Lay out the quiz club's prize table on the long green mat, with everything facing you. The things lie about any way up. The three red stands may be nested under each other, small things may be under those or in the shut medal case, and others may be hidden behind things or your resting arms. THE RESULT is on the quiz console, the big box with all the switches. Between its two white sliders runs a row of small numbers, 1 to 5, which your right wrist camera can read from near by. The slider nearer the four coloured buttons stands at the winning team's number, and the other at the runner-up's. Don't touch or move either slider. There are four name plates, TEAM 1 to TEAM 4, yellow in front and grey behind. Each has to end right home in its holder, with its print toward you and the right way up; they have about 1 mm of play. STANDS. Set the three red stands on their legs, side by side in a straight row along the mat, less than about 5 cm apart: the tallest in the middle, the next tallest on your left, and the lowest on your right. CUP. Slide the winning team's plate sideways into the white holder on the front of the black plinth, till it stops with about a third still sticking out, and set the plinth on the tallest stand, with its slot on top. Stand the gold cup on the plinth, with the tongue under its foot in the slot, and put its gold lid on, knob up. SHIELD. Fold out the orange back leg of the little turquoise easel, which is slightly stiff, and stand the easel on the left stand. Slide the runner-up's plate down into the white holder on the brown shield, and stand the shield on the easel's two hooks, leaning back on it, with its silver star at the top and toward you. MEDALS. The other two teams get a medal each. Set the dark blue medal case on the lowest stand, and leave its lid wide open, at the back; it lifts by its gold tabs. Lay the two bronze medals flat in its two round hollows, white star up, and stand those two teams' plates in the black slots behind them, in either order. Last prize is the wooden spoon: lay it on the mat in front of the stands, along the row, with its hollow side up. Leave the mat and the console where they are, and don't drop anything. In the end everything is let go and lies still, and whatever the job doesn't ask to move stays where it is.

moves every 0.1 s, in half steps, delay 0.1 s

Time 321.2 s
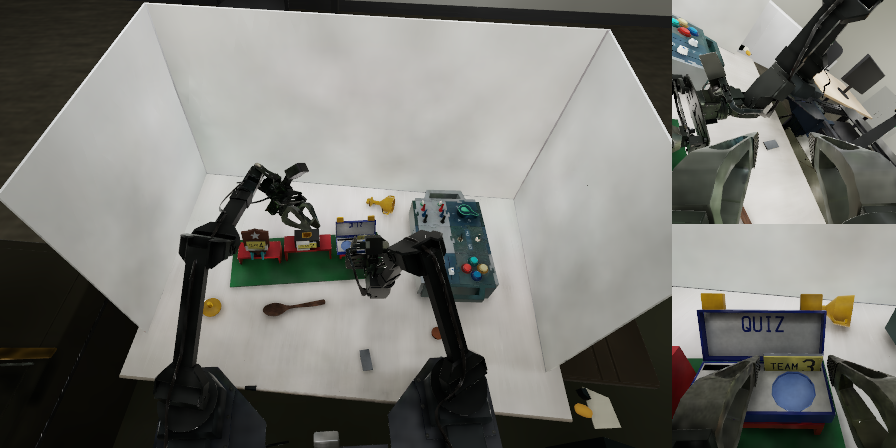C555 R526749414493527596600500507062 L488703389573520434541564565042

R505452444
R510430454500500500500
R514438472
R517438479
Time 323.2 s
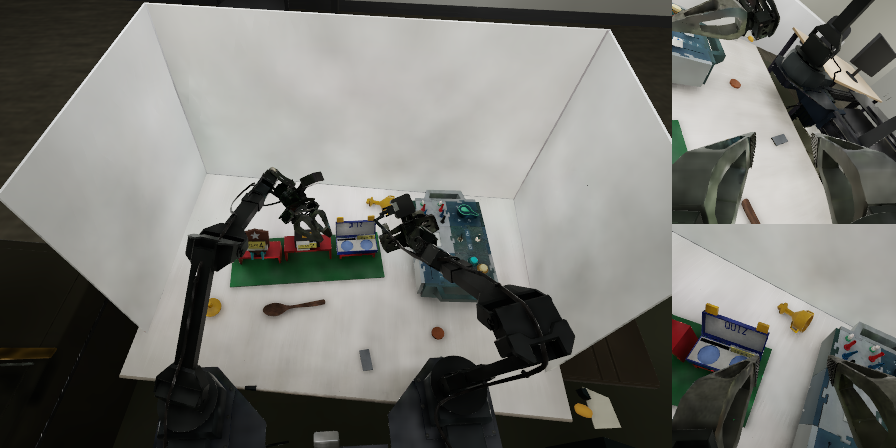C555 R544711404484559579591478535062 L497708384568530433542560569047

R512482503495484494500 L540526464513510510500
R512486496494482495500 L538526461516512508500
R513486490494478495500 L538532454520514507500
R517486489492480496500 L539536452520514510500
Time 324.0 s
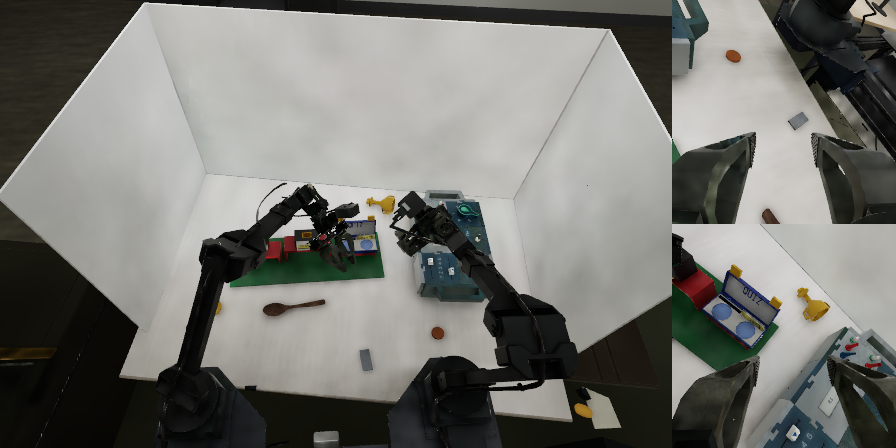C555 R550709398470570565574474562062 L513720369551554433549546574047

R519494465491464492500 L526540442526524508500
R529498455488460494500 L524544439532528508500
R528498448489460496500 L524544433530532507500
R526498442489458499500 L520542434529534505500
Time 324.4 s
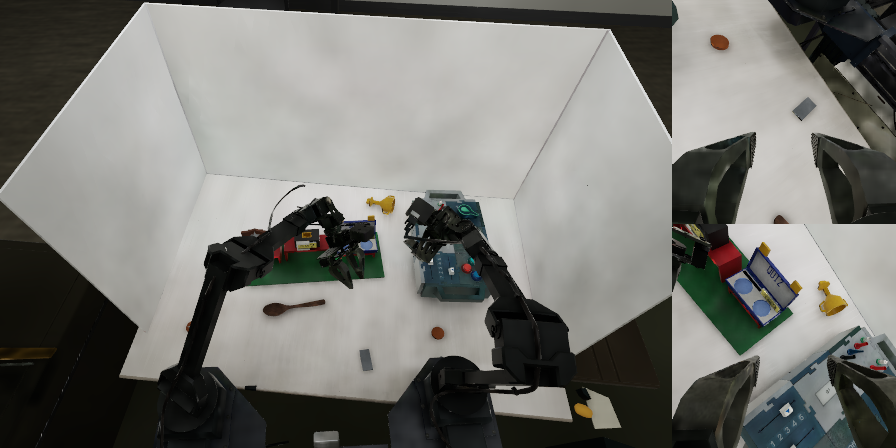C555 R554710391461576553556474579062 L517726360539567437558535573047

R523500435488458501500 L512542440529534505500
R522498430491458504500 L507538444529534505500
R520496427492458509500 L507536447528534504500
R516496422493458513500 L505536448528534504500
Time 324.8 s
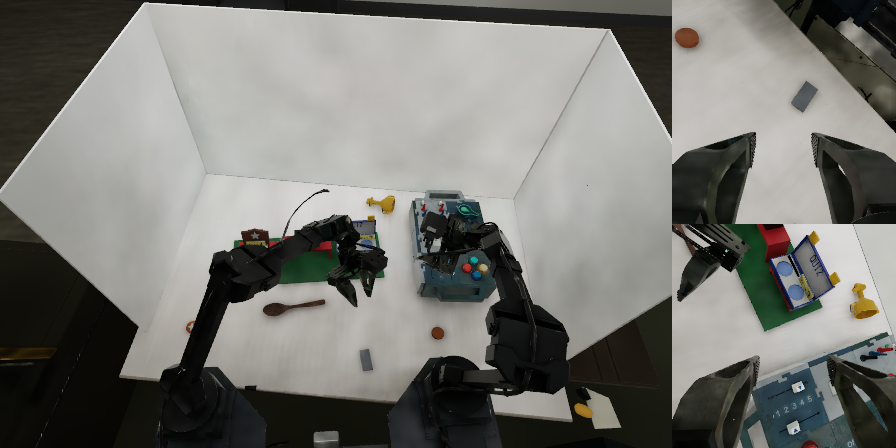C555 R559710379450579536533478592062 L521733350526579444572522565047

R514494419494458515500 L499536450527534502500
R510492417496458521500 L499532453527536502500
R510492414498460524500 L498532454526536501500
R507500414501462527500 L498532454526538501500
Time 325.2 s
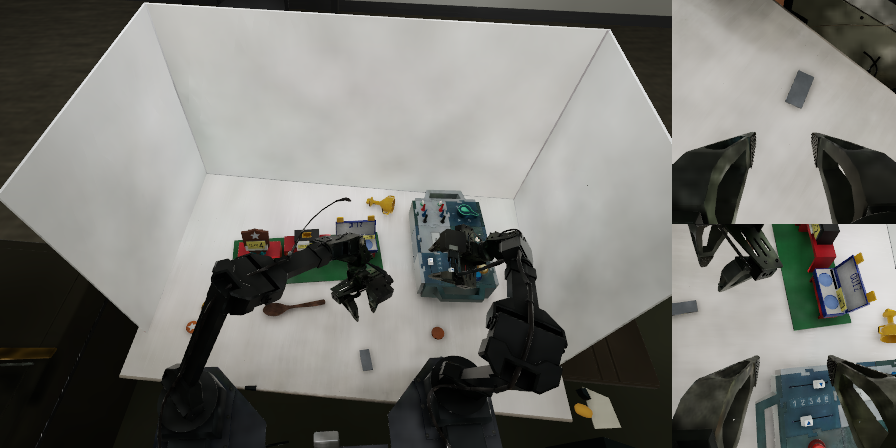C555 R563708366437575521509480598062 L522738343515588455585512552047

R504512414503464530500 L498532454524538499500
R499540430498478524500 L495530461520532500500
R495560451495490516500 L494528469517528499500
R492564463496496511500 L493526475514522502500
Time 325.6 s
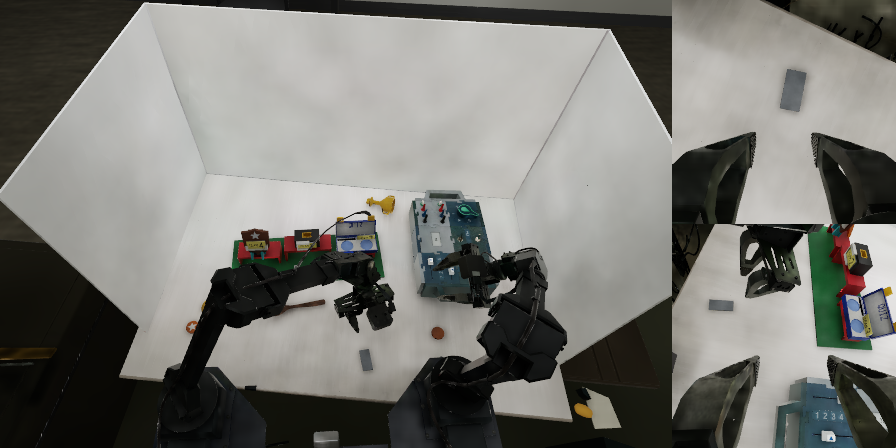C555 R565712354426567511493476597062 L523742336509594466594503533047

R490554470496498508500 L493522478510516503500
R491532479496500508500 L493528478507514502500
R492516486495500506500 L491536479504512502500
R493506490495500506500 L491538482504508502500
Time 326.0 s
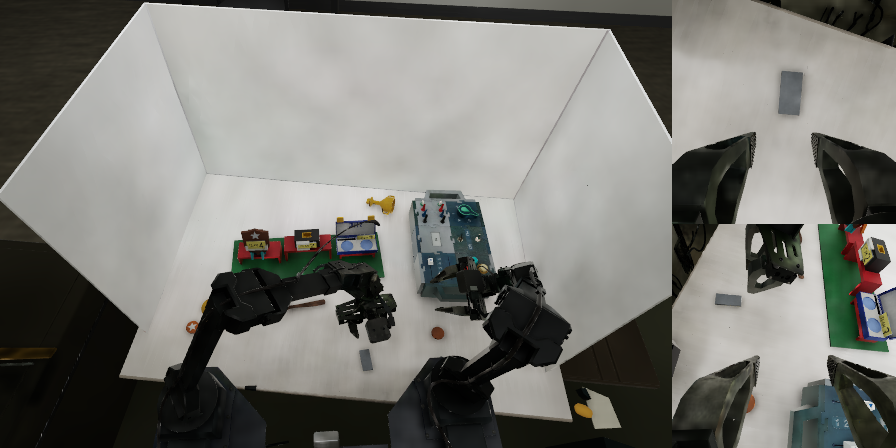C555 R565720350425566510491476597062 L524744333507596472597500524047

R491504492495500506500 L489538483502508503500
R492502493496500508500 L489538483501506504500
R492502493498500507500 L487538483499506506500
R492500496 L484540482499504508500
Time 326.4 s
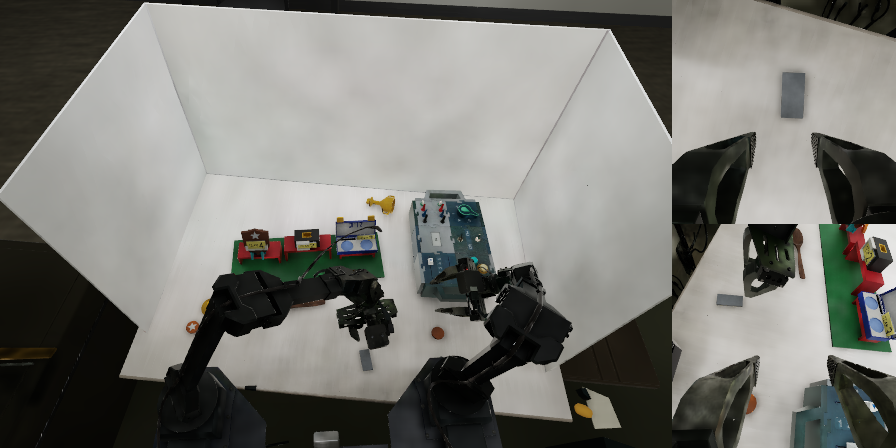C555 R564720350425565509491477597062 L524747332508596474598497521047

R495500496 L487540483500504507500
L485540481500506507500
L487534483498504507500
L485530487498502507500
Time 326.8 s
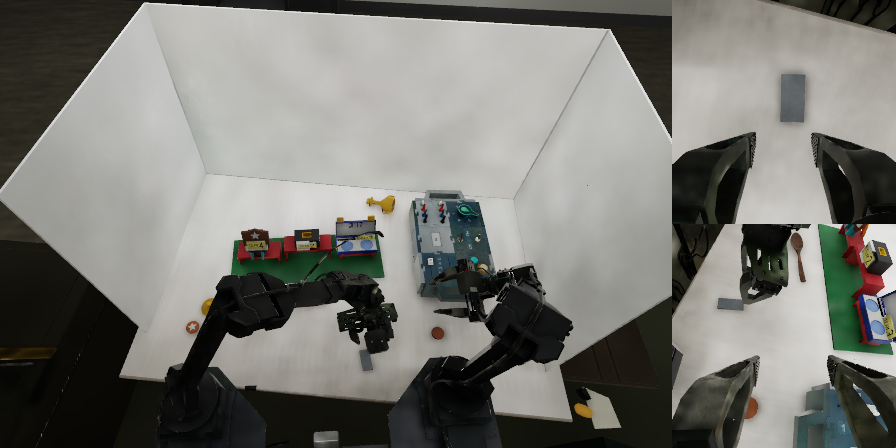C555 R564720349424564508492478597062 L525750331507597476598497519047

L485526487496502508500
L483524488496502508500
L484524489498502507500
L486522491498500507500
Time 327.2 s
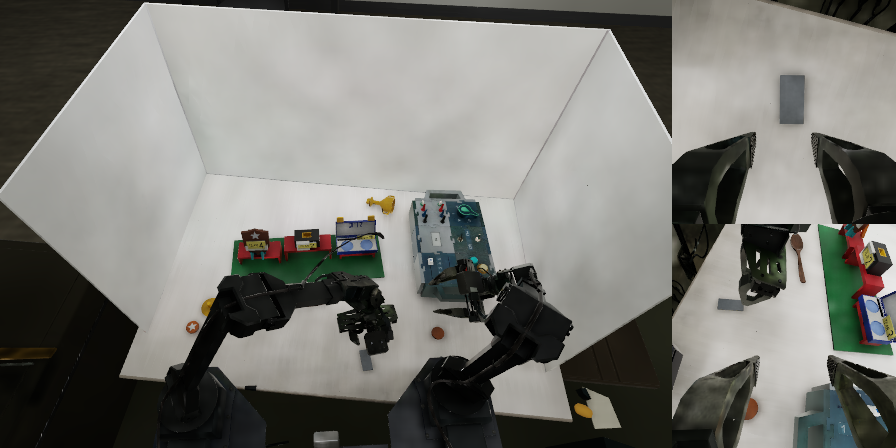C555 R564720349423564508492477597062 L524751330507597476598498518047

L488518491
L492510493
L495504496
L496504498
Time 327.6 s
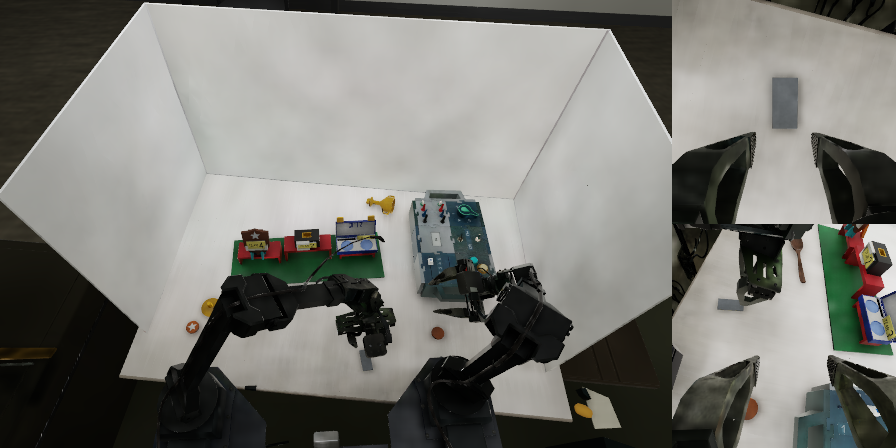C555 R564720349423564508492477597062 L523753329504597475598500517047

hold
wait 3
L500516497499500498500
L501532494
L501534494
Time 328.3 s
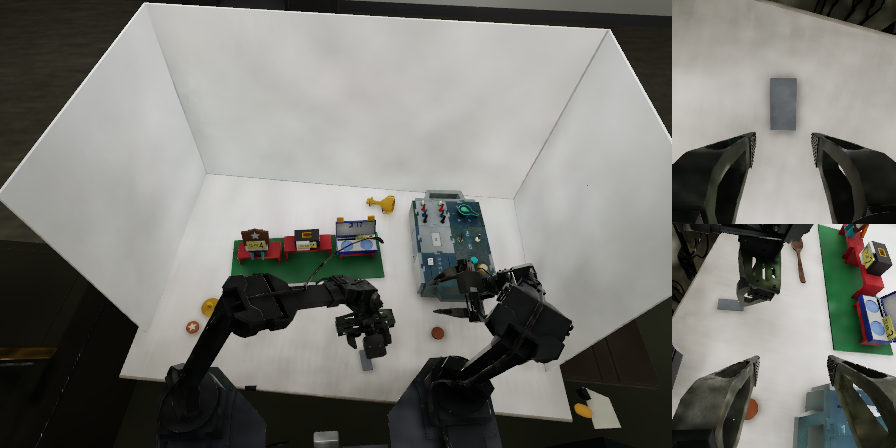C555 R564720349423564508492477597062 L523755329504597474598501518047

L501530492
L501526492
L500522493
L502518496
